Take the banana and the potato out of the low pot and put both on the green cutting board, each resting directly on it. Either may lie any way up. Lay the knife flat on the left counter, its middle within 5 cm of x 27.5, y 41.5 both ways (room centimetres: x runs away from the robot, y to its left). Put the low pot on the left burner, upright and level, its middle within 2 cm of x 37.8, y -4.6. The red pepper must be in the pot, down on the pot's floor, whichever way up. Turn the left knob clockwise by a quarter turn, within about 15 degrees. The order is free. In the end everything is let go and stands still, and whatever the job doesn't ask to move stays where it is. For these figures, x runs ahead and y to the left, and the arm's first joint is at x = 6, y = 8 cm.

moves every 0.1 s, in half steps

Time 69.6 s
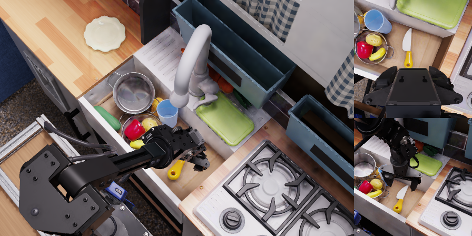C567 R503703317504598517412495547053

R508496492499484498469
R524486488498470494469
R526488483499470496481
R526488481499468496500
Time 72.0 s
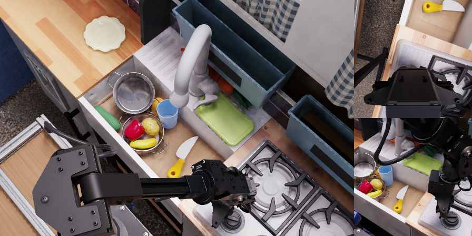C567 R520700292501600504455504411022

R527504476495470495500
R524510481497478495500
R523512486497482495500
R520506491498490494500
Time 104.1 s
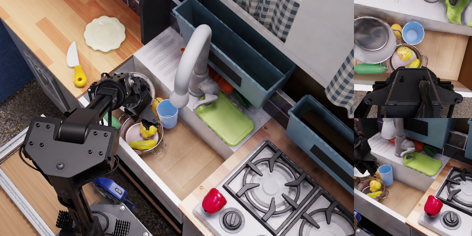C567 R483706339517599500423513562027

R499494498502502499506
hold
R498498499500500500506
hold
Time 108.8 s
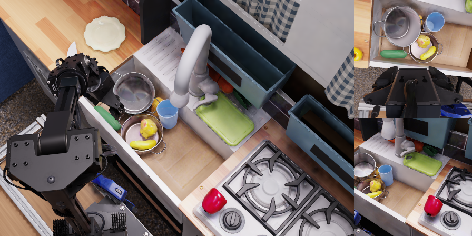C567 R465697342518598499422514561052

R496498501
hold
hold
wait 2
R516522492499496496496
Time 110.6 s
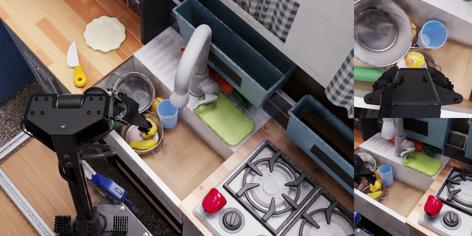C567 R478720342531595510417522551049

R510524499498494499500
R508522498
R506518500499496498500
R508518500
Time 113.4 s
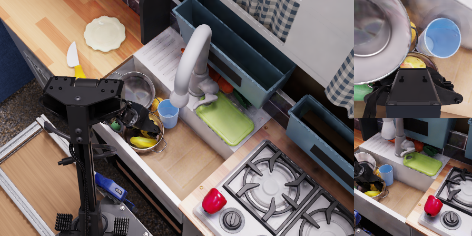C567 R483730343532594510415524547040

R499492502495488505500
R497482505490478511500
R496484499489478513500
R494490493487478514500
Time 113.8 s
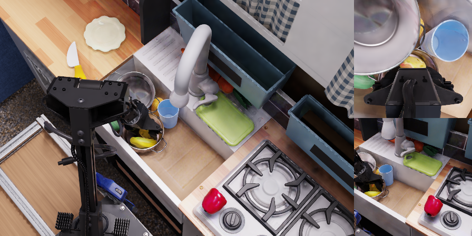C567 R482730342523597504407521530040

R492492492487476514500
R492494492487476514500
R495494497494488508514
R500494500498500501508
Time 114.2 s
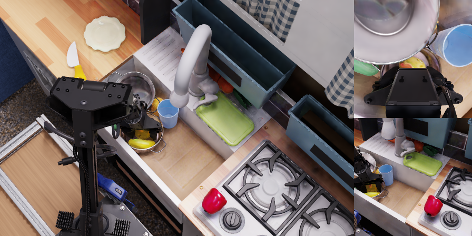C567 R481730341515599500402515516047

R500494500
R500496500
R499496502
R498496501
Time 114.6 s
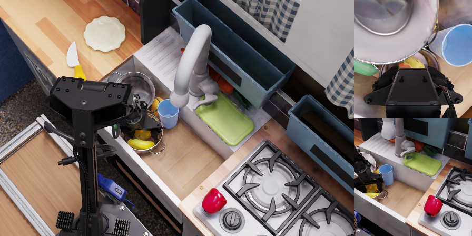C567 R481730341516599499402516516049

R498496501
hold
hold
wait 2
R498510494501500504500
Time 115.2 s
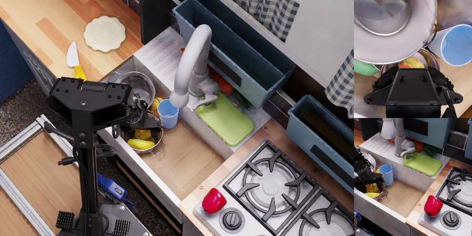C567 R481729341516599500403515517049

R497520488503502510500
R498520492504502509500
R503518497506500507500
R501512496503498503495
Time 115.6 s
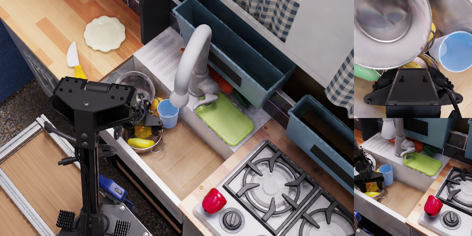C567 R481730344511599507402510518048

R500510492499500502495
R497510490496500501494
R498510492496500501494
R500508492496498501494
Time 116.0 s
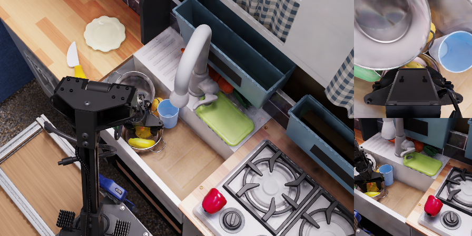C567 R481730344511599507402509519042

R500500500500500500494
R500500500500500500495
R499502498500500500495
R500500500500500500507
R500502500500498500514
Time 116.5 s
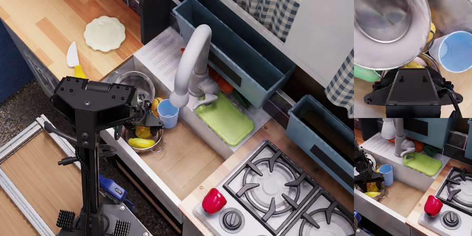C567 R481730344511599507402509519043

R499502498500500500508
hold
hold
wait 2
R501506496
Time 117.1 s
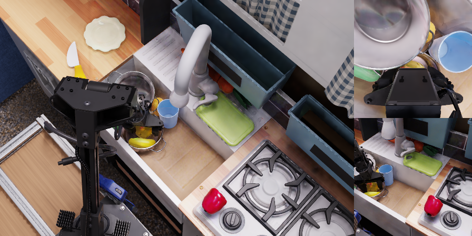C567 R481730344511599508402509519048

R500512494
R501510496
R498508494
R498508494
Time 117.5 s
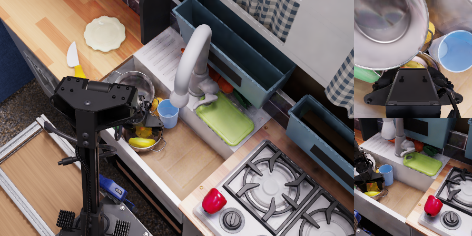C567 R481730344511599509402509520048

R500508494
R500508494
R500508494
R501504496
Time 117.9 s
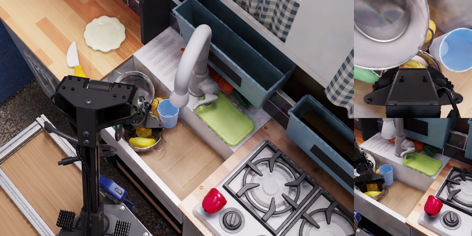C567 R481731343511599508402509520047

hold
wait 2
R500500500498498499495
R500500500498498499495
R499498502500500500493
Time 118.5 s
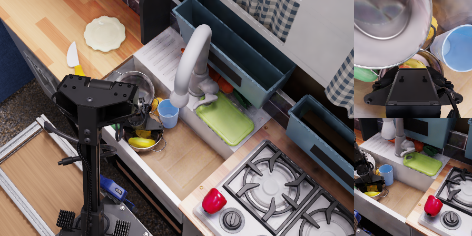C567 R481732343511599507402509519043

R499494504502500499493
R501494504502500499493
R500500500500500500493
R500500500500500500495
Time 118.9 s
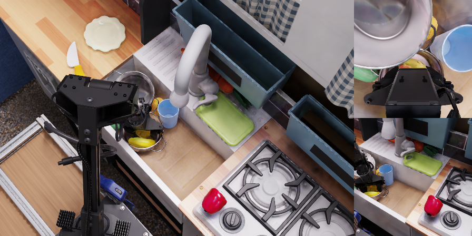C567 R481732343511599507402509519041

R501498502500500500506
hold
R501482502
R501466502502502499500
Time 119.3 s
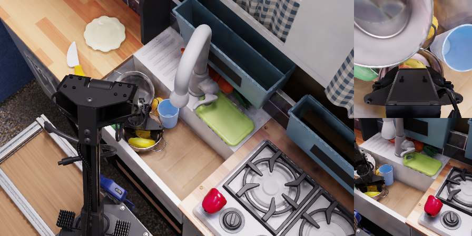C567 R481731342511599505402510518041

R501474502
R499486502
R498496499
hold
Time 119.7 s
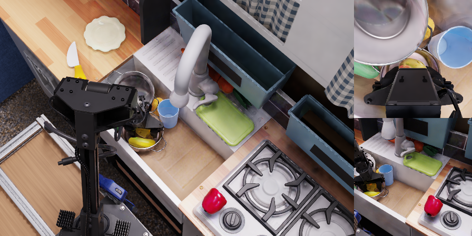C567 R481730342511599506402510519041

hold
hold
hold
hold
hold
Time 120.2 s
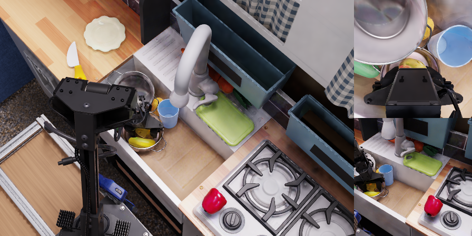C567 R481729342511599506402510519041

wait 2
R501474496
R500450494
R516432481509498504500
R530428465512496507500
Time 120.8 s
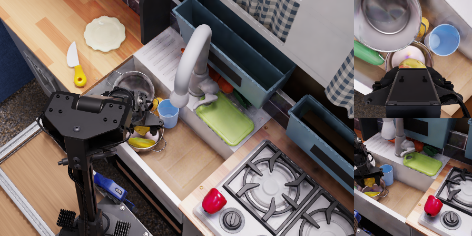C567 R482719339508599508402507516041

R544444453512500505500
R545464451509500504500
R543472451507500504500
R548476454509502502500
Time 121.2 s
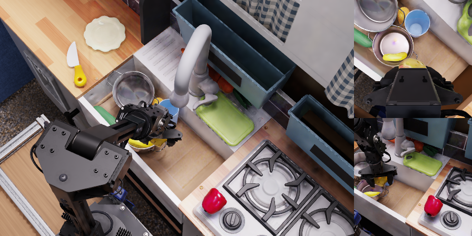C567 R491711329505599515401503513041

R552480453507502502500
R550484454505502505500
R561484474505500503500
R570486492504500501500
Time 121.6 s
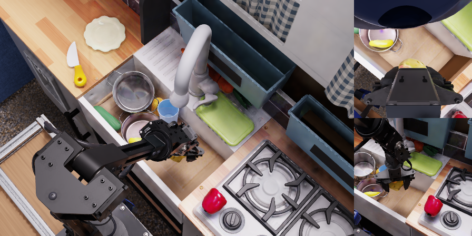C567 R501707321501598517400500510041

R575490503503498503500
R552490507
R544498519
R553496538498498501500
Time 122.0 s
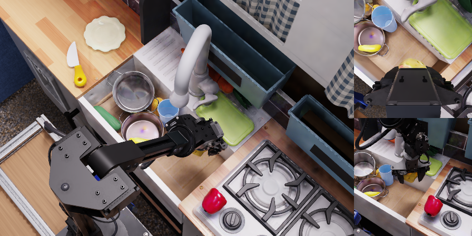C567 R511705324500598519400498508041

R563496543498496499500
R550498549495496497500
R538502550495496497500
R529502546495496497500
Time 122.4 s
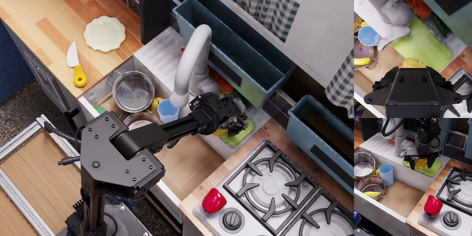C567 R520703333500598518400499508041

R519504541495496497500
R512504524
R510510516
R511516518
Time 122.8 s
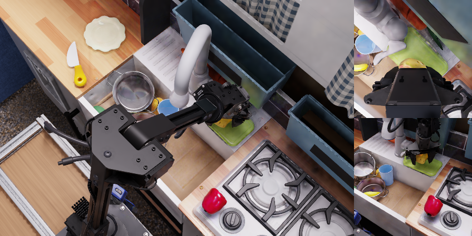C567 R522704338501598517400499507041

R509516518
R508514516499498496500
R508512516
R507510511
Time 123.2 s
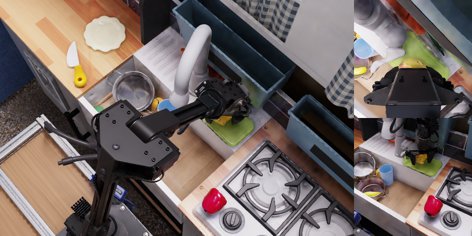C567 R522706340500599516400499506041

R507510511
R505514511
R505514511501500498500
R504510509501500498514
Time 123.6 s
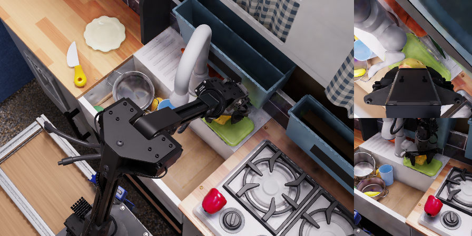C567 R522708341500599516400499506043

R504506507499500498509
R505504505499500498505
R503504505
R503504505
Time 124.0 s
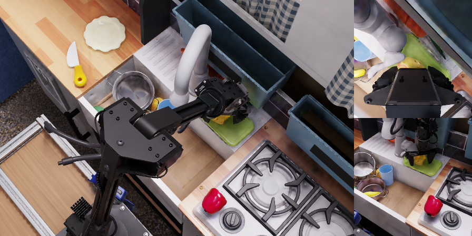C567 R522708341500599516400499506050

R503504505
R505502503
hold
hold
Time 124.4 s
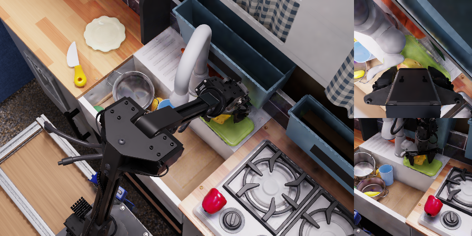C567 R523708342500599517400499506050

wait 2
R499482488
R498464476496500499500
R487450460
R481442451500498500500
R463484454507500502473
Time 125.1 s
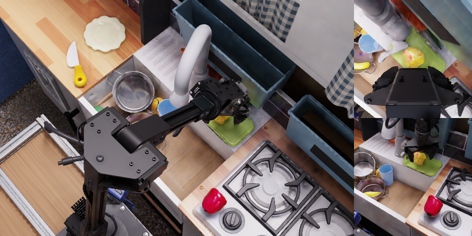C567 R521700336502599516400501505044

R449524464513504503473
R454528475512504505484
R453524487512502505500
R444530498514504505500
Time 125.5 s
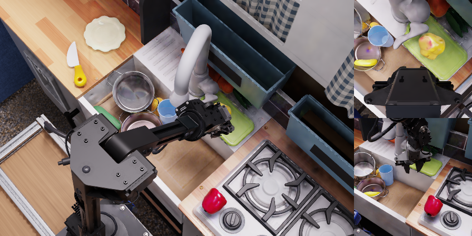C567 R512707332500597525400498508023

R433536495512502507500
R454520498507498504500
R456524499505502505500
R448534505512504505500
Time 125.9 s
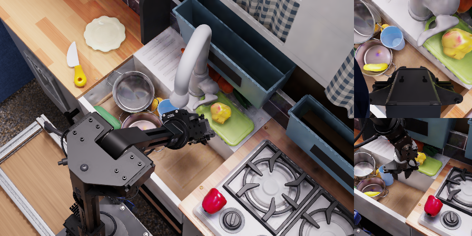C567 R503711333500594534400497509023

R436542500508502508500
R453534496502502508500
R464530503502500506500
R473526513505502505500
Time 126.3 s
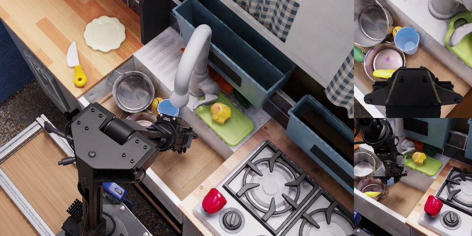C567 R496717336498592540401493509023

R473526509503500505500
R479520506503502503500
R480518503
R482514503501500504500
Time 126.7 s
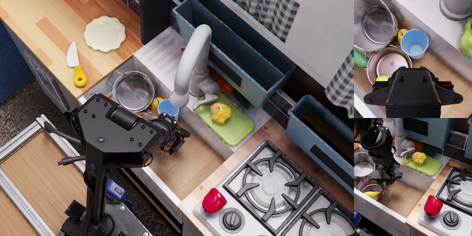C567 R493720339497590543401492509023

R487510497
R494506500
R495506505502500501500
R499506511
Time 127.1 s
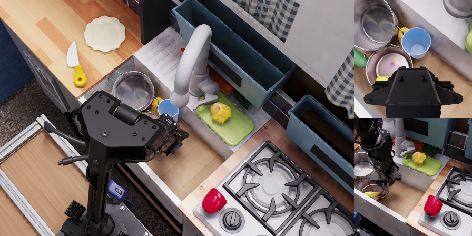C567 R492722339497590543401492509023

R498506509503502503500
R495502505
R497500505
R497498505
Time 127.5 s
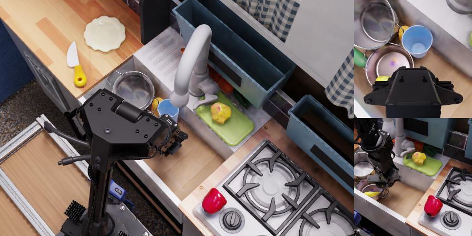C567 R492723339496591542401491510023

R497498503
R497498503
R499498504
hold
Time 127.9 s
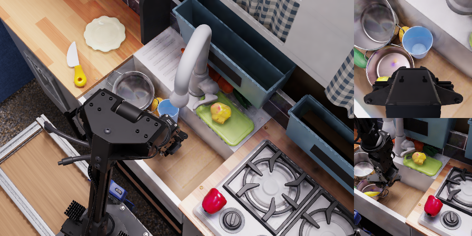C567 R491723339496590543401491510023

hold
R499508504
R498518509
R497524511
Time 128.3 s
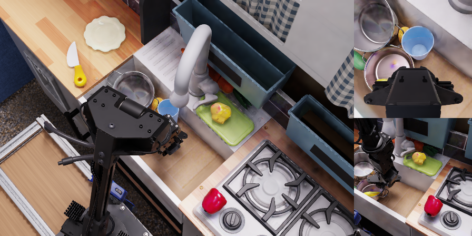C567 R491725340496590543401490510023

R497524511
R498520509
R498516507
R499506504500498500477
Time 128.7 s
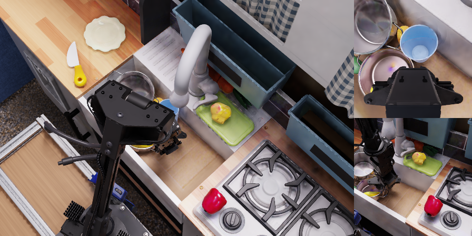C567 R491729342495590543401490510017

R499502502500498500477
R500500500502500499490
R498500499500500500493
R498500499498500501493
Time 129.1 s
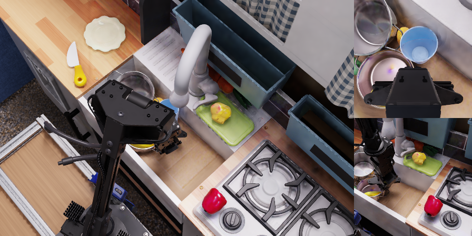C567 R491729342496590544401491509008

R498500499500498500493
R503492487
R510484477498502501493
R521486470
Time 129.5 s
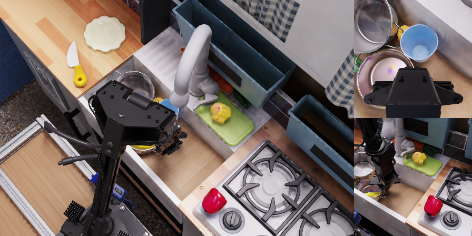C567 R492729341494590543401490508008

R531490461
R543484460
R550476460
R546442463
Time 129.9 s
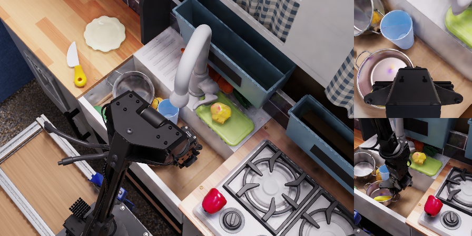C567 R500725333494591542401490508008

R536412466
R519404478
R505412488
R498450494
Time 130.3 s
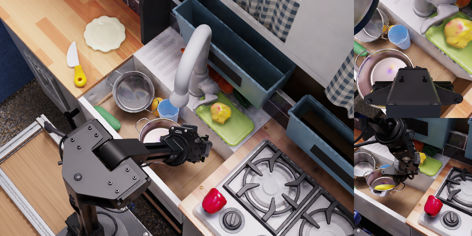C567 R503709329495590543401490509008

R501482498
R498498494
R501498496
R501496496
R501498496
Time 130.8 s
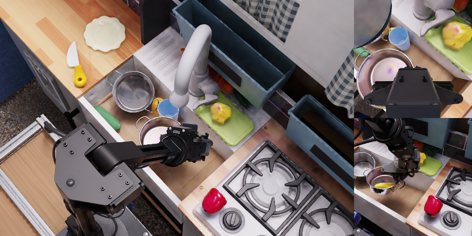C567 R503707329495590544401490510008

R499498498
hold
hold
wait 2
R534480489499502498493
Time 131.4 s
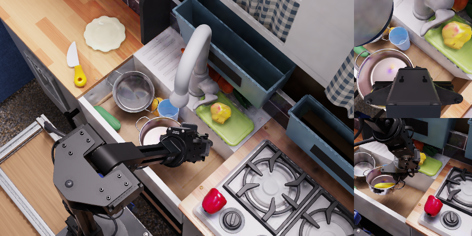C567 R503707328494590543401489509008

R567460480503502495493
R578460475505508495493
R578466475503508495493
R569476472501506498493
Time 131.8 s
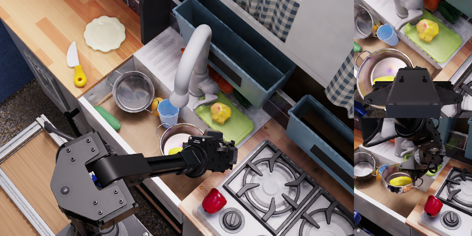C567 R515701322496590544401491511008

R571478473503506497493
R571482473503506497493
R571482473503506495493
R547492482
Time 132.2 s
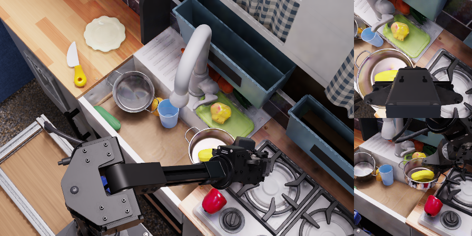C567 R528696317501589546401493515008

R547496482
R560496476502502499493
R574492468501506498493
R548496479
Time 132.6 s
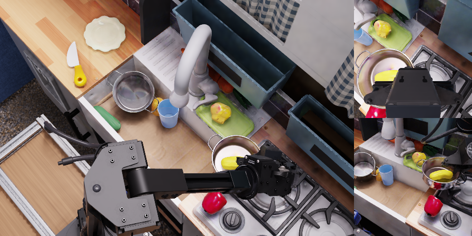C567 R539694312503588547402494517008

R546502480501504498493
R556502475501504498493
R562502469503506497493
R547502475
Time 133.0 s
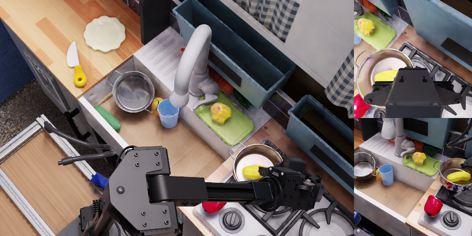C567 R548694307505588548402495519008

R537510482
R532514488502502499493
R528516489504504499493
R524512490
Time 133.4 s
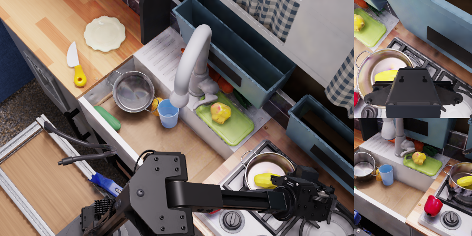C567 R553696304505588548402495520008

R521510492
R512510499
R504514501
R502516501500504500493
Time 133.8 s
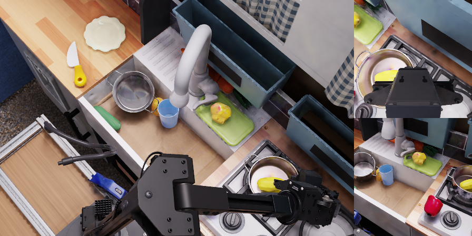C567 R555697303505588548402496519008

R501518502
R501514502
R503510503502502501514
R503508503502502501512
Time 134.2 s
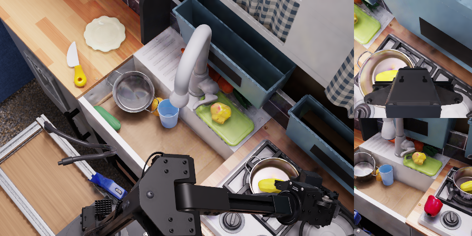C567 R555698303507588547402497519014

R503506503502502501508
R503506503
R505506503
R502506501
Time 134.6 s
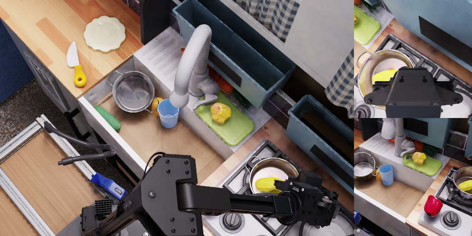C567 R555699303506587548402496520018

hold
hold
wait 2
R504474491499500496500
R507448480498500494500
